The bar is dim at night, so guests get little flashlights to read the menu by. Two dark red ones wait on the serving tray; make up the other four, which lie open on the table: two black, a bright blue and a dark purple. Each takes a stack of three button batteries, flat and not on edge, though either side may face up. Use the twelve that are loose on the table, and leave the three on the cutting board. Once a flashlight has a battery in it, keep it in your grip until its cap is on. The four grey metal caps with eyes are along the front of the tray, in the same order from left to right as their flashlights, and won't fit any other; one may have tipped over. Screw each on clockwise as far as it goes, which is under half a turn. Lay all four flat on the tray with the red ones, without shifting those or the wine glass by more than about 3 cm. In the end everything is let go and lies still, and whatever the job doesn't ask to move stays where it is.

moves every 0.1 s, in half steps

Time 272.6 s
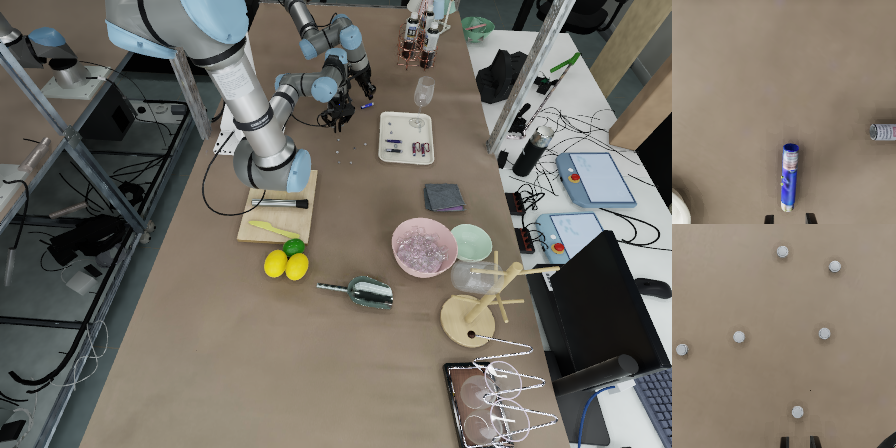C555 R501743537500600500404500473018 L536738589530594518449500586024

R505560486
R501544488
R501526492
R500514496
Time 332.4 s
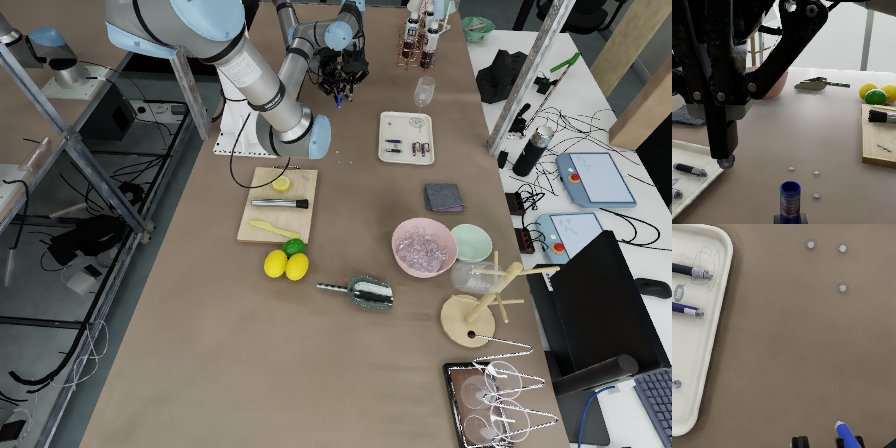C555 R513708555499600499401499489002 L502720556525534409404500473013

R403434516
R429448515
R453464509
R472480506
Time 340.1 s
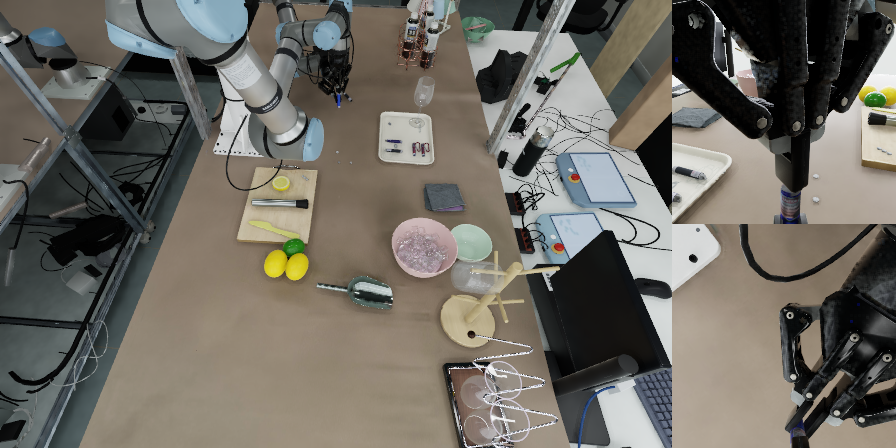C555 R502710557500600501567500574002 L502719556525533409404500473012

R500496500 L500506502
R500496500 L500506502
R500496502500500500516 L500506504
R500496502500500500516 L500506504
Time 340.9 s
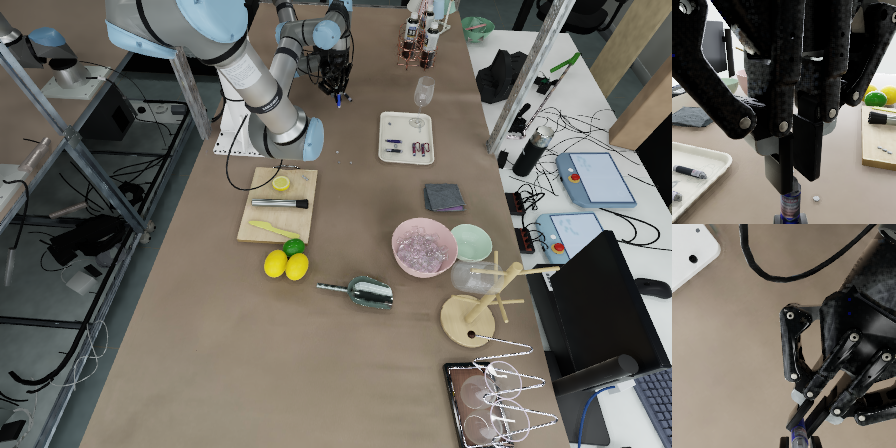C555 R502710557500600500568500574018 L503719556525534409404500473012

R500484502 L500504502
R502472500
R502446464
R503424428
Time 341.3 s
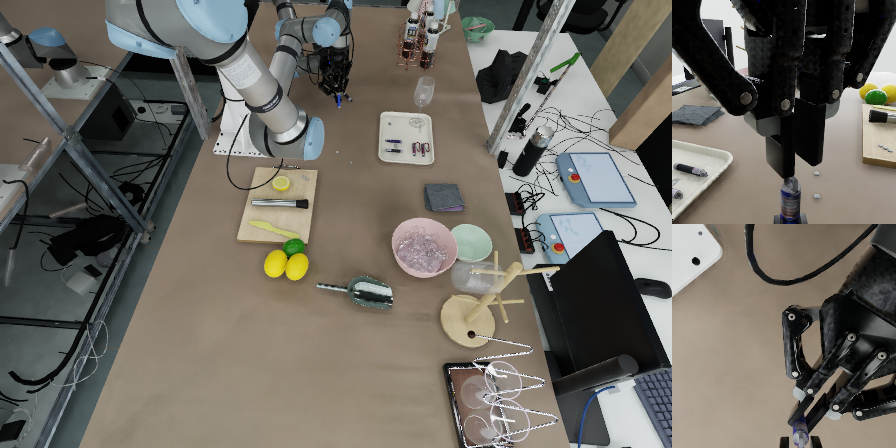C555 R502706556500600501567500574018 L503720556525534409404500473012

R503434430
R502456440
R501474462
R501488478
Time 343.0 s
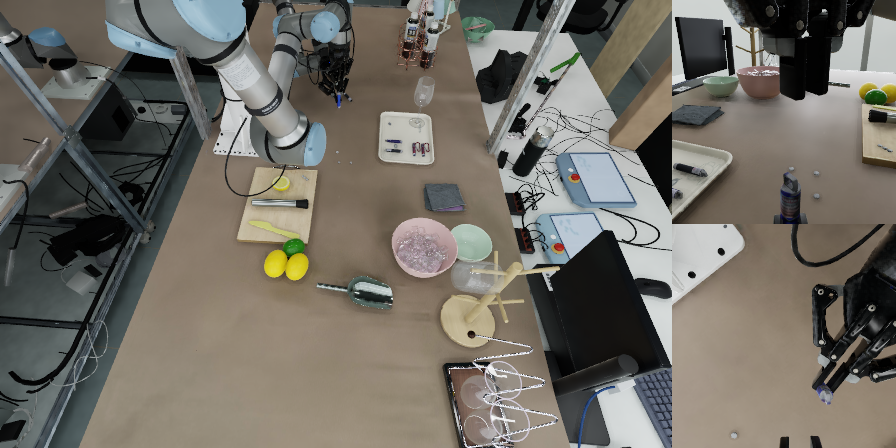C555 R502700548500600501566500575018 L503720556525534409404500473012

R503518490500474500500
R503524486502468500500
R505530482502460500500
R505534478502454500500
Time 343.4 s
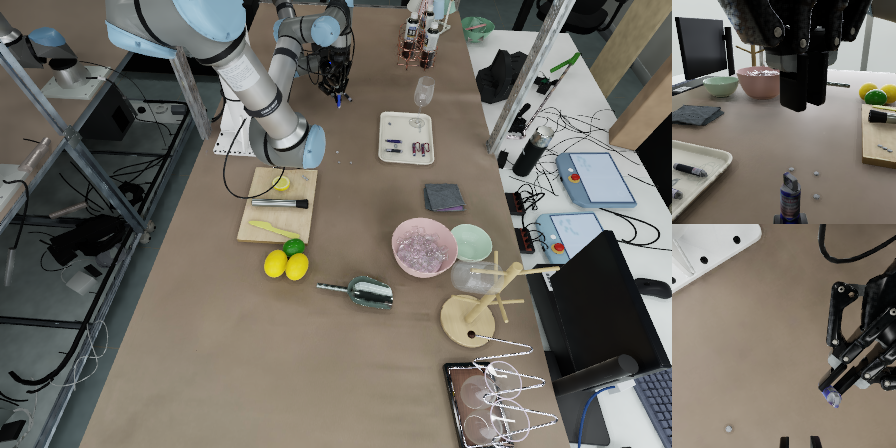C555 R502702546500600501556499583018 L503720556525534409404500473012

R504538474502446500500
R506540470502440500500
R506544468502436498500
R506546464502430498500
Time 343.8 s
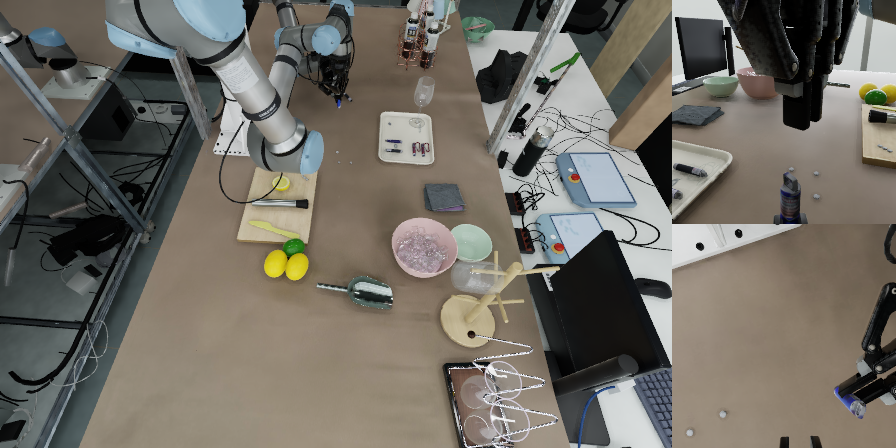C555 R503707543499600502535499594018 L503720556525534409404500473012

R505550462502426498500
R505552458502422498500
R505554456502418498500
R505554452500414498500
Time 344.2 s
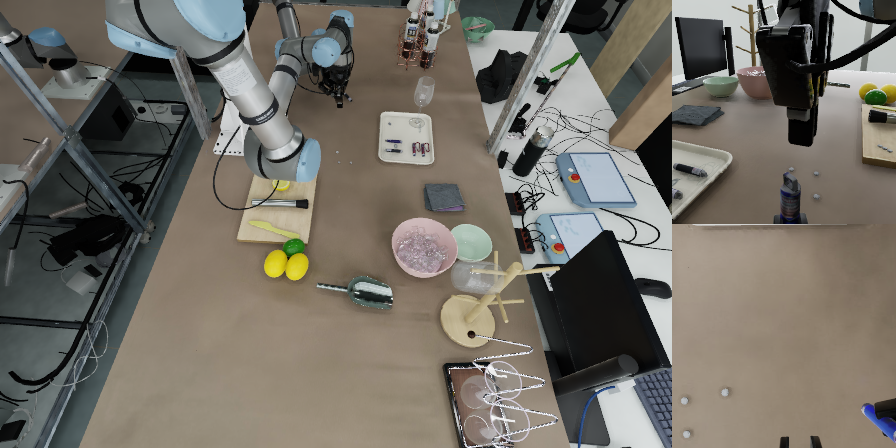C555 R503714538500600502504498600018 L503720556525534409404500473012

R505554450500412498500
R504556446500410498500
R502556444500408498500
R502556442500406500500
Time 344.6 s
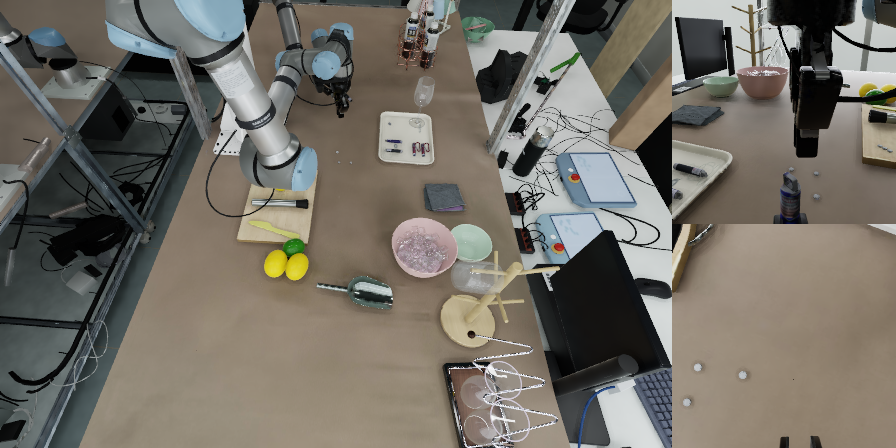C555 R504721532499600502467498594018 L503720556525534409404500473012

R502554442500406500500
R500554440500406500500
R500552440500406498500
R500552438500408498500
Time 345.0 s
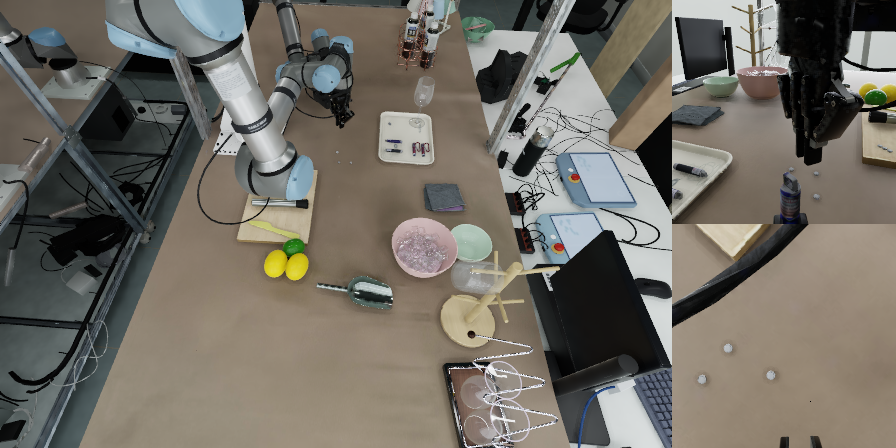C555 R504727526499600502437498577018 L503720556525534409404500473012

R500550438500408498500
R498548438500410498500
R498544438500412498500
R498542440500416498500
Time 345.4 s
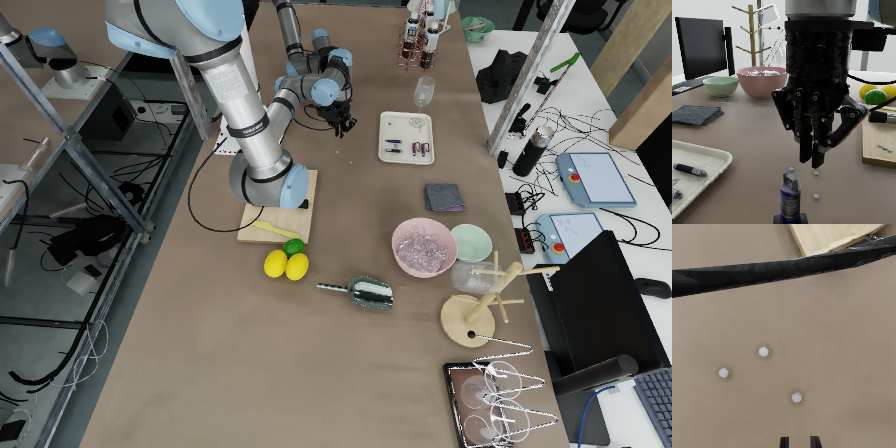C555 R503734518499600501410499544018 L503720556525534409404500473012

R498540442500418498500
R498536444500422500500
R498534446500426500500
R499532450498432500500
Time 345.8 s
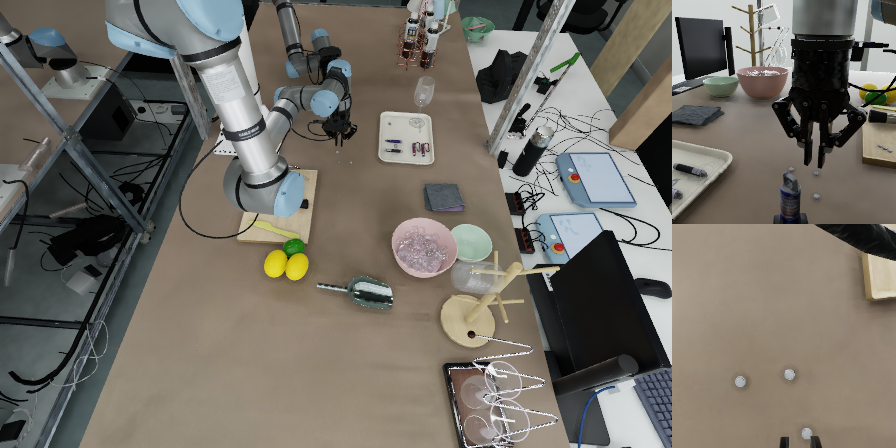C555 R503738511499600500401499513018 L503720556525534409404500473012

R497528452498438498500
R497524456498444498500
R499522460500450498500
R498518466500456500500
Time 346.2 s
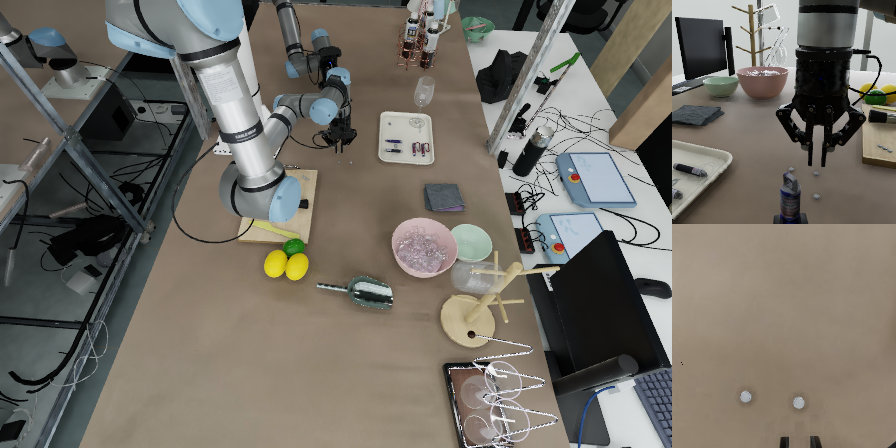C555 R503742506499600499401499489018 L503720556525534409404500473012

R498516472500462500500
R499510478500470500500
R499506484500480500500
R499504490500488500500
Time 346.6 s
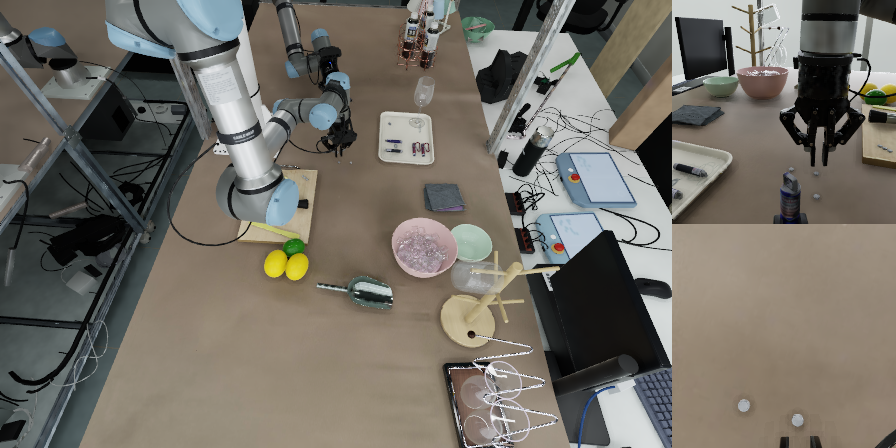C555 R503744503499600499403499475018 L503720556525534409404500473012

R502500494500492500500
hold
hold
hold
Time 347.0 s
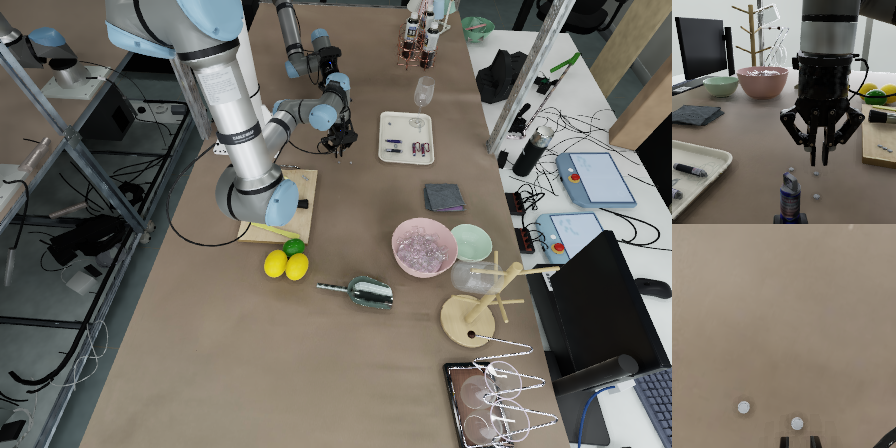C555 R503744503499600499404499473018 L503720556525534409404500473012

hold
hold
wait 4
L502502498502500500490
L506506496506502496490
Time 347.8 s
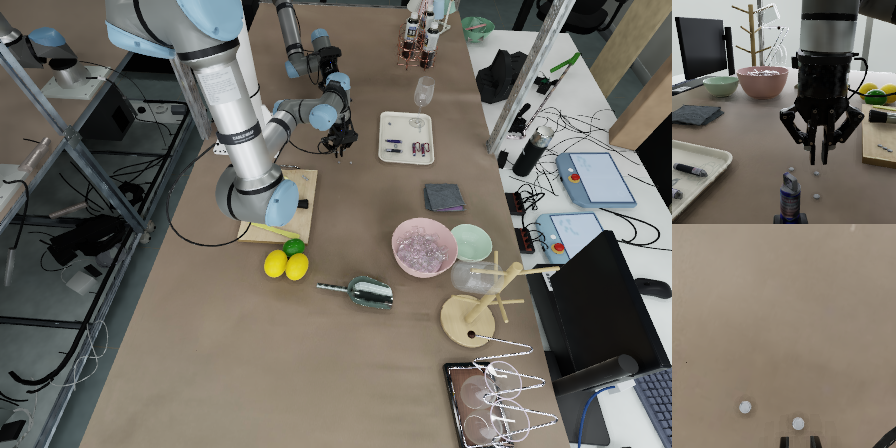C555 R503743503499600499404499473018 L503720556525534409404500473012

L511510489509504491490
L519516483515506483490
L526522474520508477490
L536530470526510468490
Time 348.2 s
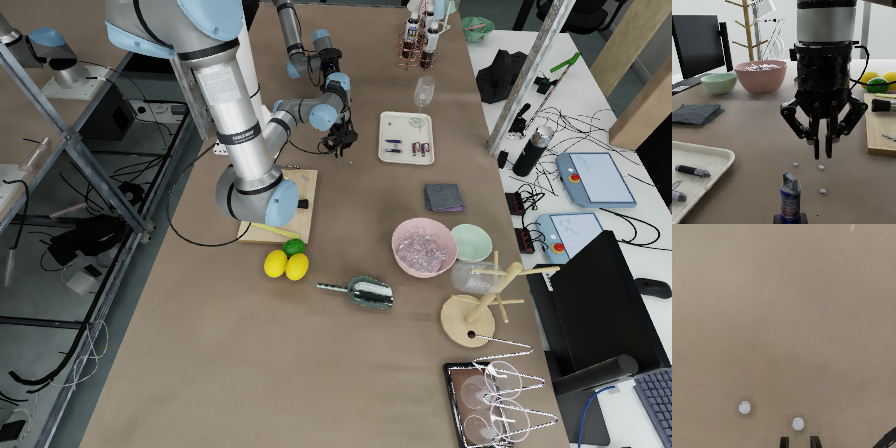C555 R503743502499600499404499473018 L505722554526538411403507475012

L544538463534512464490
L553542460539514457490
L561546456545518453490
L569550453551522449490
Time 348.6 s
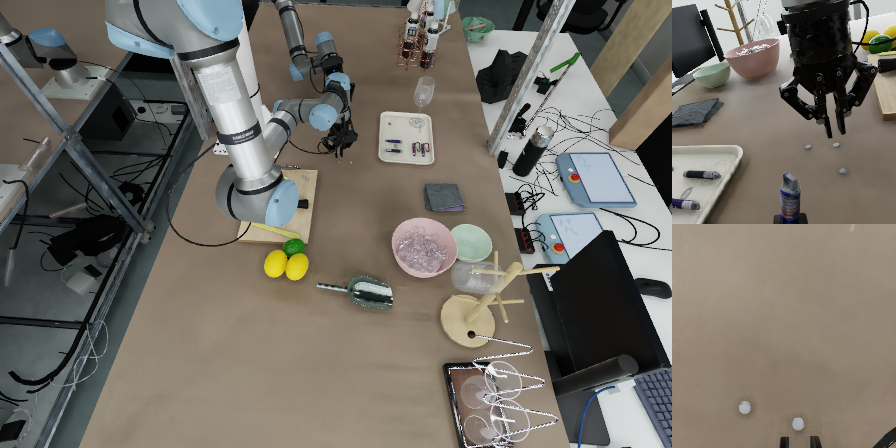C555 R503743502499600499404499473018 L510726550528545415405524481012

L575552453555526446490
L581552455558530444490
L585550456562534442490
L590548460566538441490
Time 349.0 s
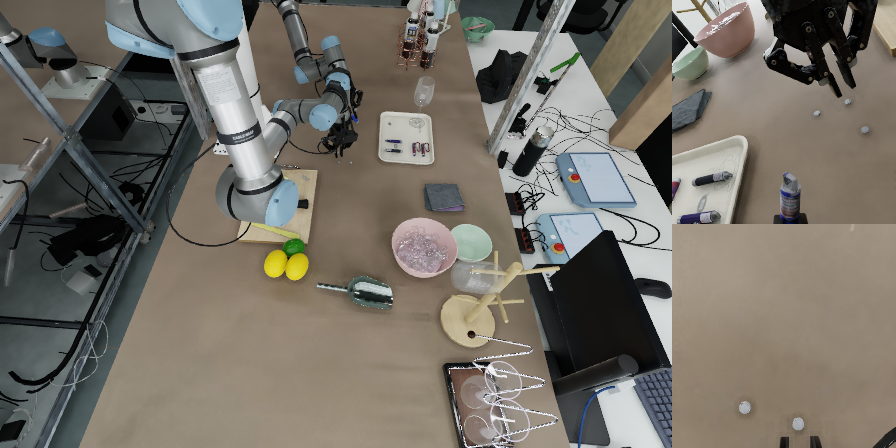C555 R503743502499600499404499473018 L519732545531557424412547500012

L592546464570540443490
L594542468573544445490
L596536474575546449490
L597530478575550453490
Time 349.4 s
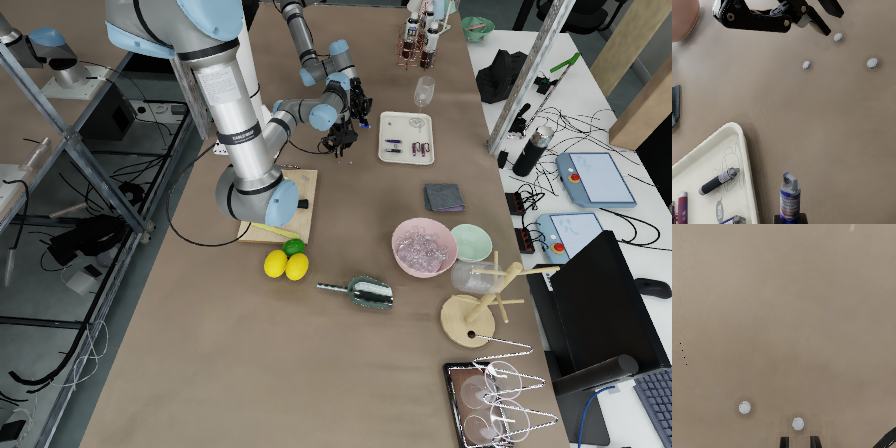C555 R503743502499600499404499473018 L531738540535571439430563534012

L595524484575552455490
L593518488575554459490
L590510494574556465490
L586504500574556469490
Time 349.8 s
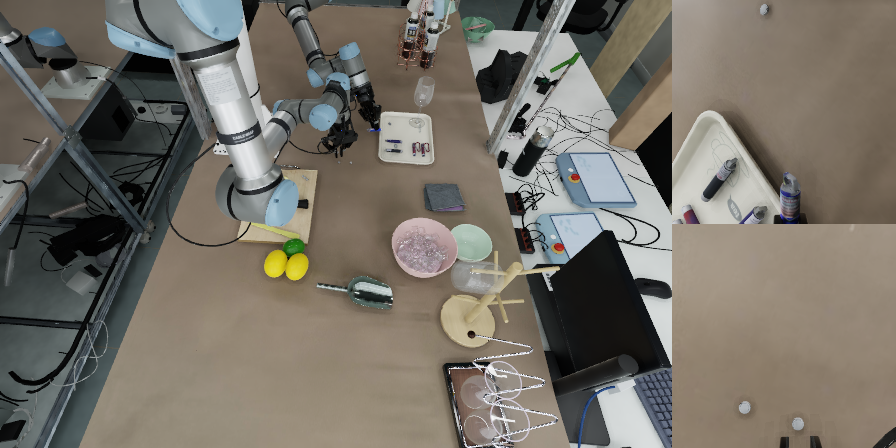C555 R503743502499600499404499473018 L542741538537582455453558567012

L580498505572556473490
L577492509569554477490
L571486511565554484490
L565482514561552488490
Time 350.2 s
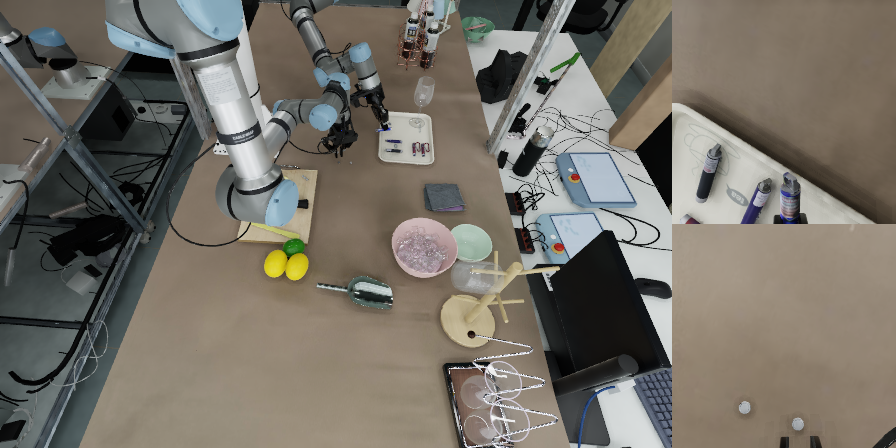C555 R503744502499600499404499473018 L552740539537589472476538589012

L559478516557548490490
L553476516554546494490
L545474517550542497490
L539474517544538499490
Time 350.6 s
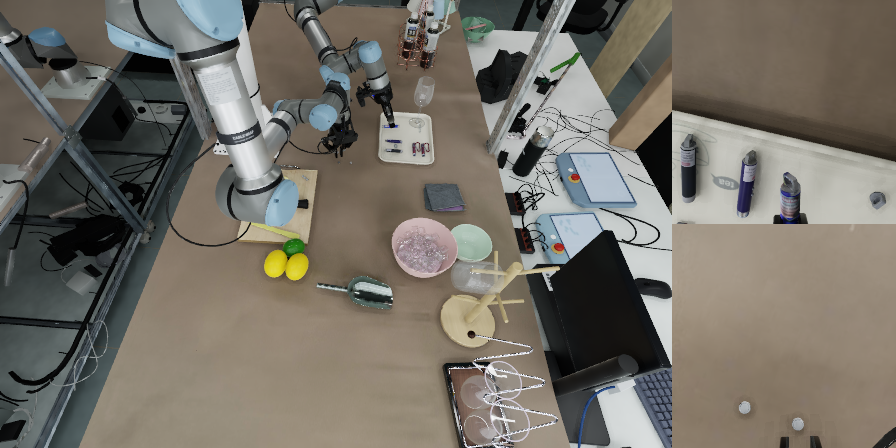C555 R503744502499600499404499473018 L558737541536592486495517598012

L533476516538532499490
L527478514530528500490
L521482511524522500490
L515488507518516501490
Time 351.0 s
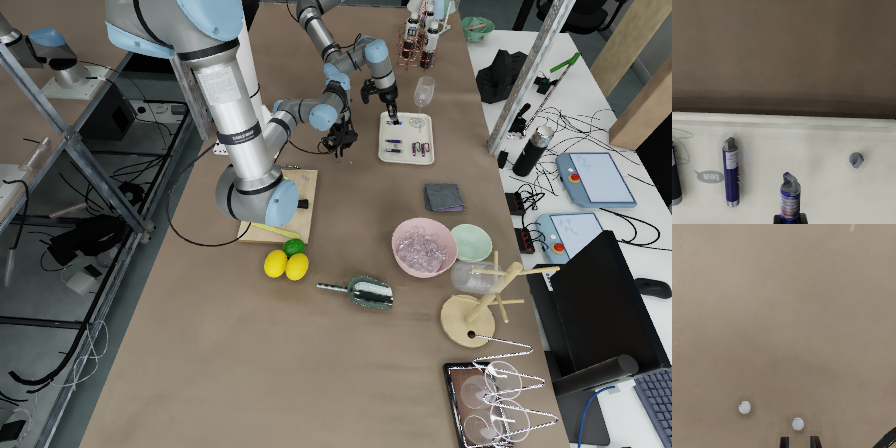C555 R503744502499600499404499473018 L562735543535594494507503600012

L510492505510510501490
L506496502506506502490
L504498502
L502498500
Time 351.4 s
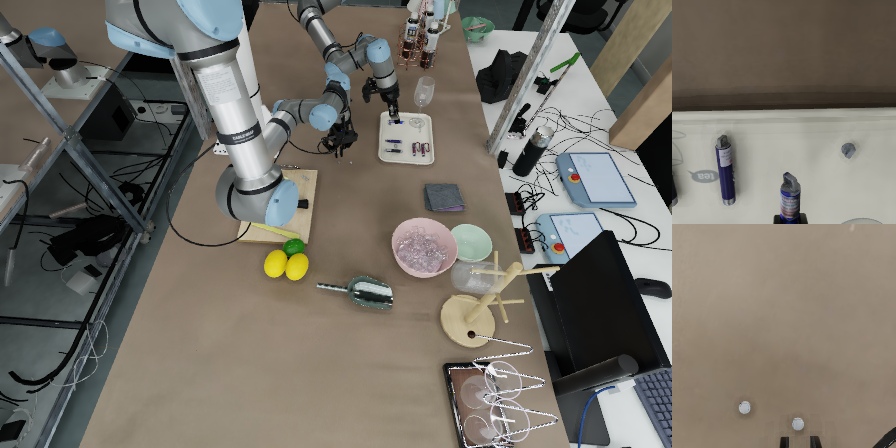C555 R503744502499600499404499473018 L563734543534594497510500599012

hold
hold
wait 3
L500512500
L500524500
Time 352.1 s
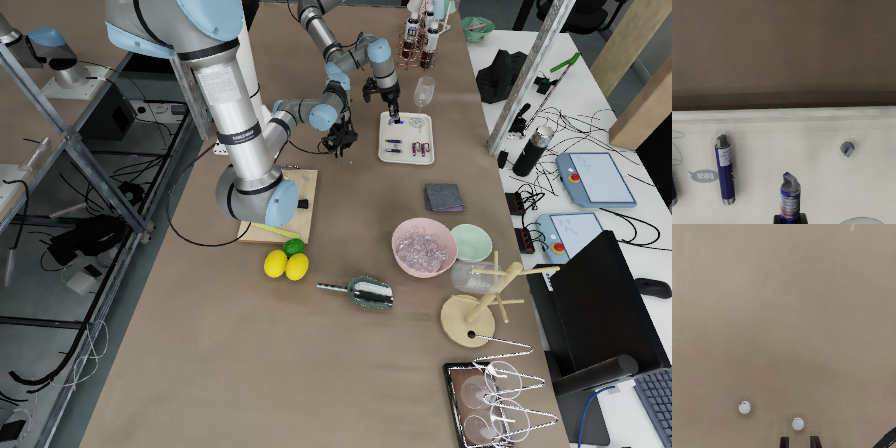C555 R503744502499600499404499473018 L563734543534594497511500599012

L500524500
L498532498
L496538498
L496544496
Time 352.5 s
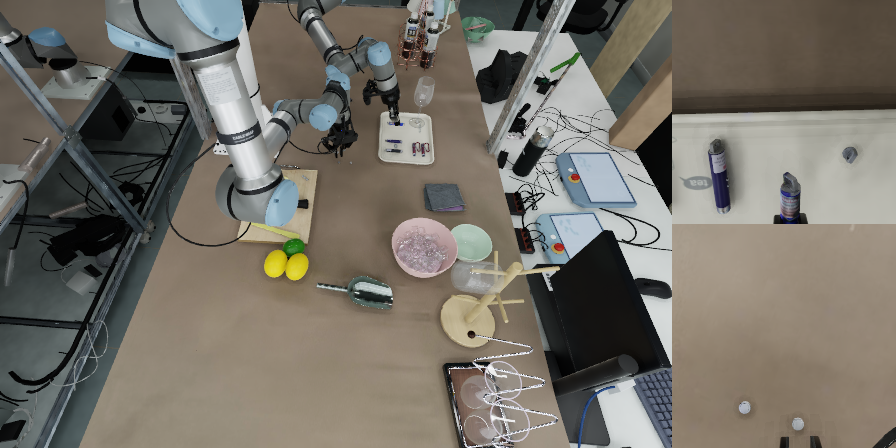C555 R503744502499600499404499473018 L563738543534594497511500599012

L496548496
L496548496
L496548496
L496542496
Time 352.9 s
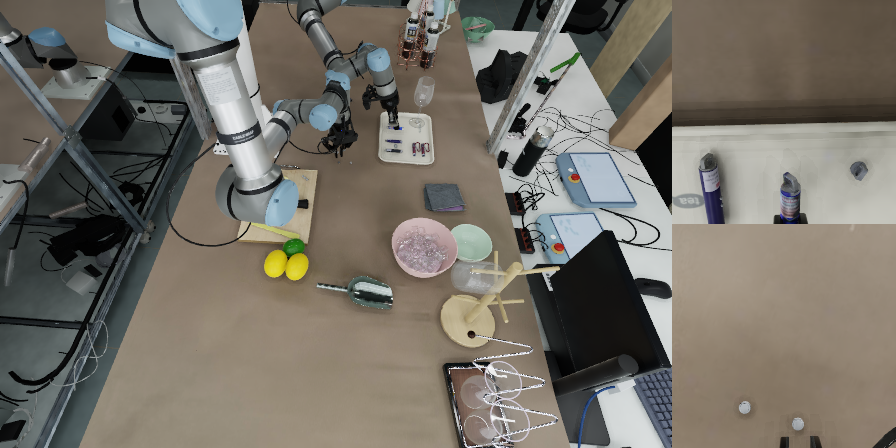C555 R503744502499600499404499473018 L563742543534594497511500599012

L496536496
L496528496
L496520498
L496514498
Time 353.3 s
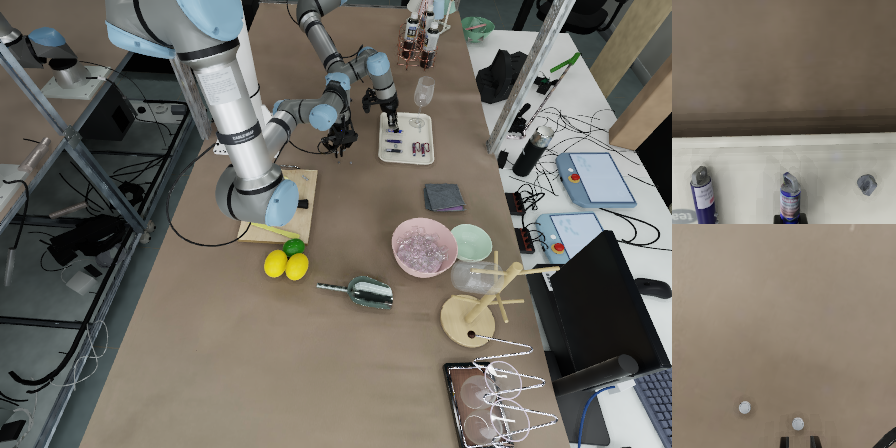C555 R503744502499600499404499473018 L563746543534594497511499599012

L496512498
L496508496
L496506496
L494504496500500500514
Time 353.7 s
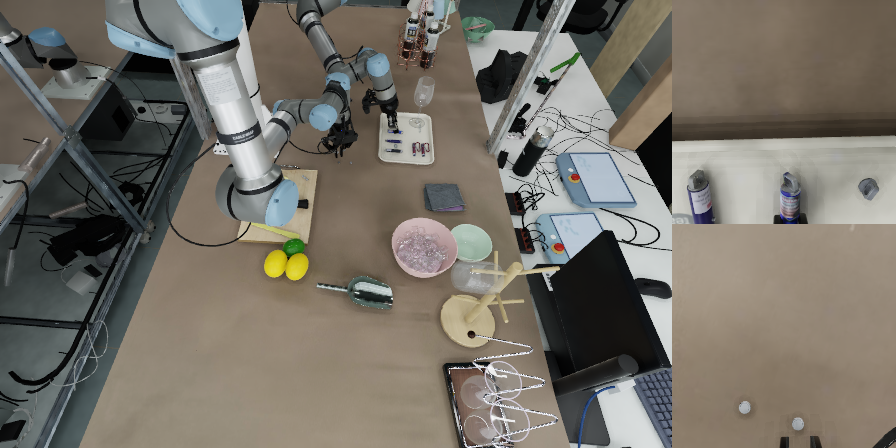C555 R503744502499600499404499473018 L563747543534594497511499599012

L494504496500500500512
L494502496500500500512
L496502498500500500512
L498502498500500500512
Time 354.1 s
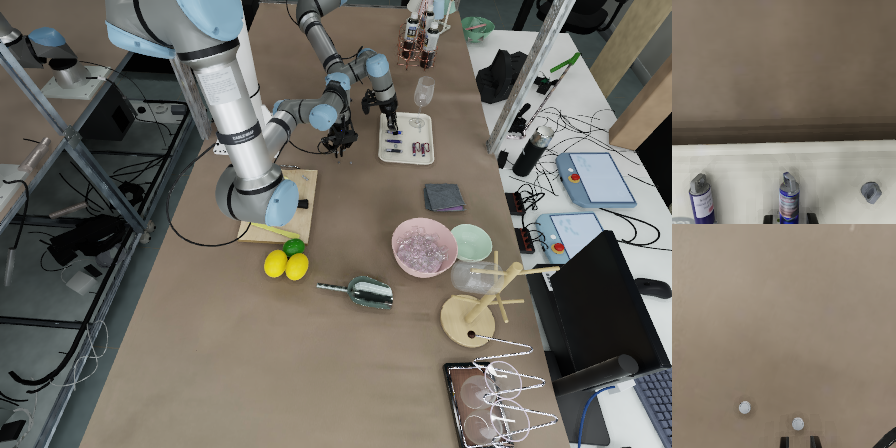C555 R503744502499600499404499473018 L563748543534594497511499599025

hold
L500484500
L500468500
L500440500
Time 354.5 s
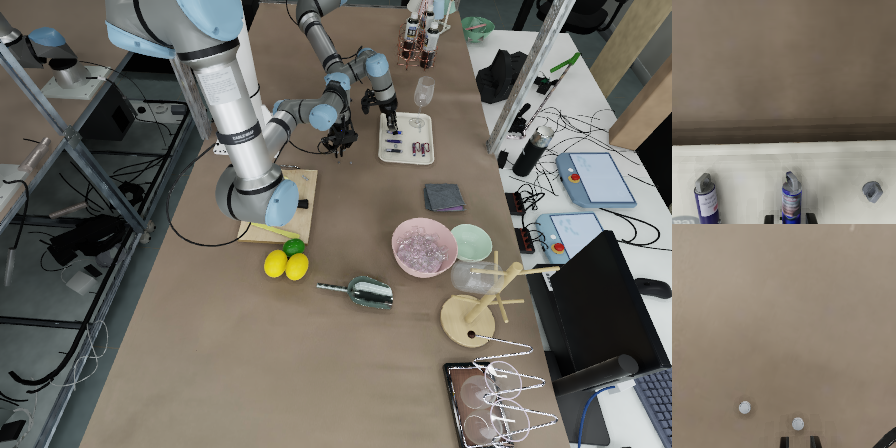C555 R503744502499600499404499473018 L563747543534594497511500599025

L502416502
L505428508
L505446508
L505466508
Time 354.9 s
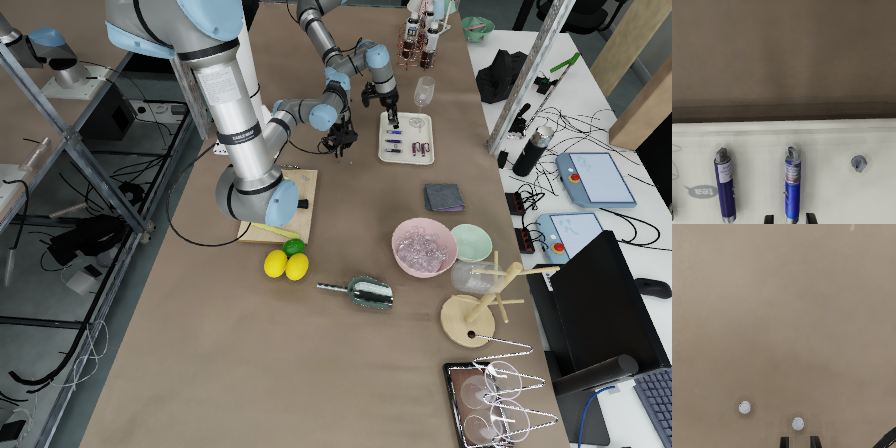C555 R503744502499600499404499473018 L562738542534594497511500599025

L505482508
L505490508
L504496506
L504500506
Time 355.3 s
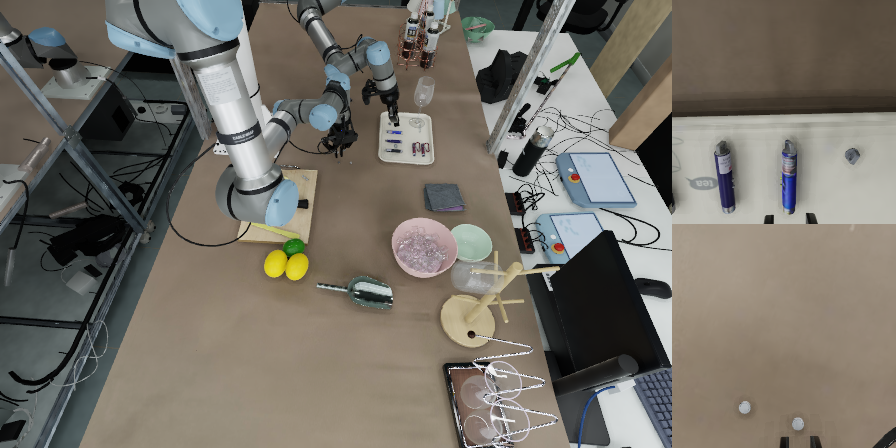C555 R503744502499600499404499473018 L562736543534594497511500599025

L502502502
hold
hold
hold
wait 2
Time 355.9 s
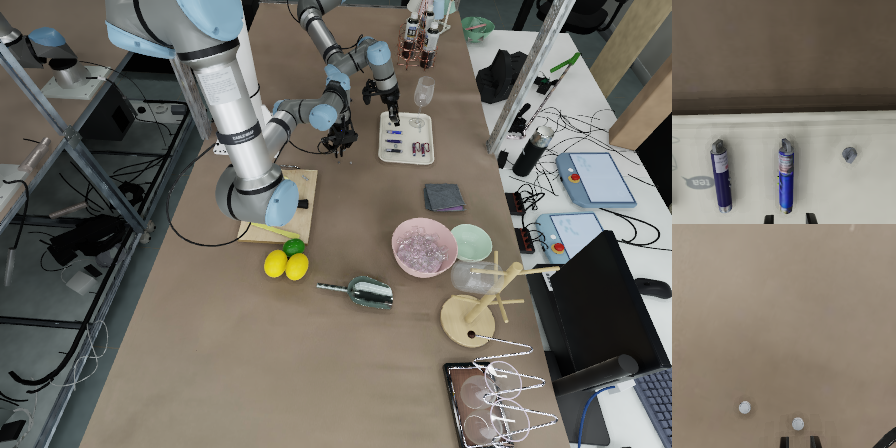C555 R503744502499600499404499473018 L563736543534594497510499599025

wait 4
L498500498
L494502504498494502500
L491504513498488504500
L485508523496478506500
L476512536497470508500
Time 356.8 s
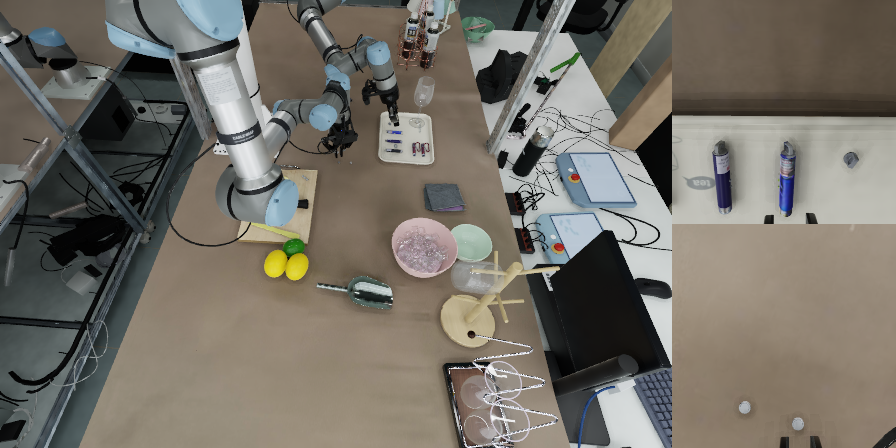C555 R503744502499600499404499473018 L562737543534594497508500600025

L471518546495460510500
L464520557495452512500
L456522565495442514500
L451522573495434516500
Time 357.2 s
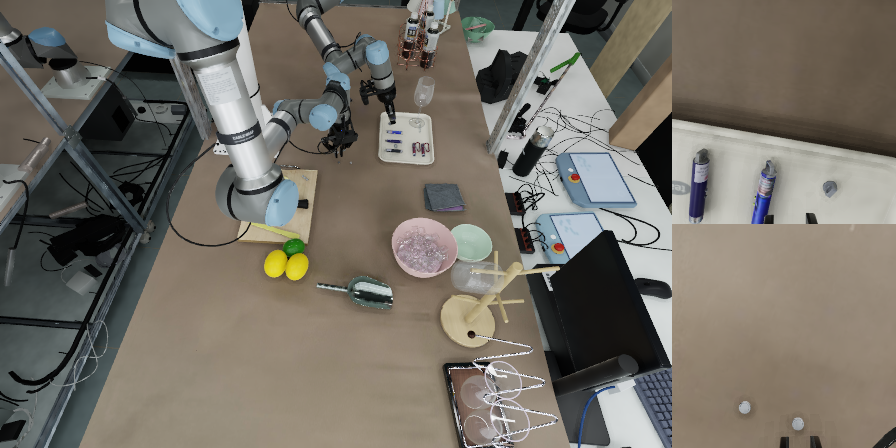C555 R503744502499600499404499473018 L558739549529596501487503599025

L445522580495428516500
L440522586495422516500
L434522593497416516500
L430520597497410516500
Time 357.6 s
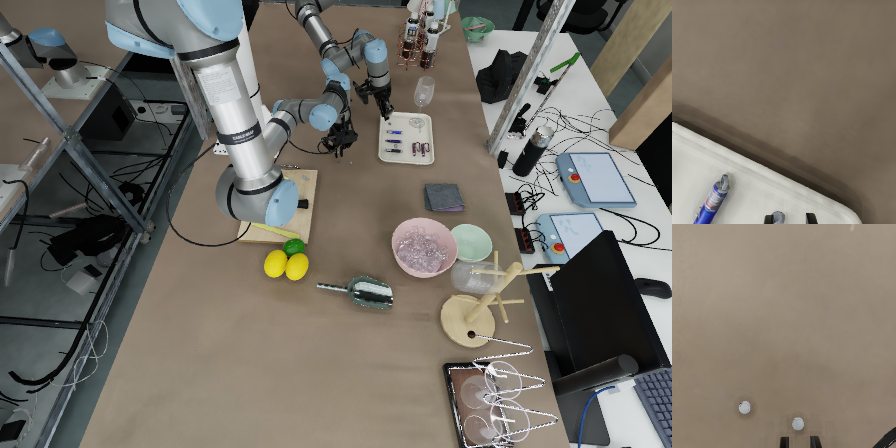C555 R503744502499600499404499473018 L551741559521598507457503590025

L426518599499406514500
L423516601501402514500
L421514604505400512500
L419510606507398510500
